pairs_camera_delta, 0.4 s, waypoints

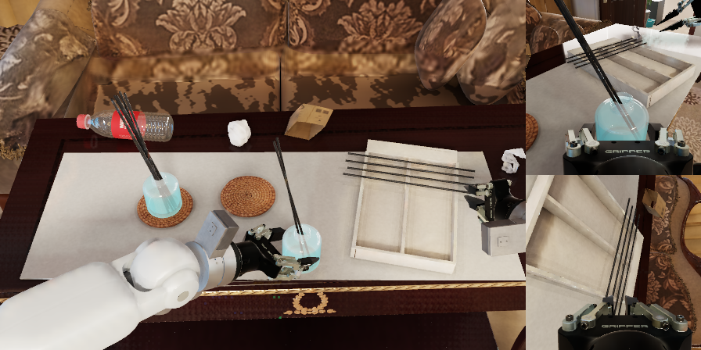R 363 31 1052, -15 -21 97, -11 -97 -22, 15. L 72 127 1052, 72 -4 69, 58 58 -57, 68. Camera 886, -2 -69 -72

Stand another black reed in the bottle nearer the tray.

R: position x=+24 y=+5 z=+20 rotation rx=-3.1 ry=-0.3 rz=+7.3 grip=+1 | L: position x=+0 y=+3 z=+3 rotation rx=-0.8 ry=-0.2 rz=+0.5 grip=-10
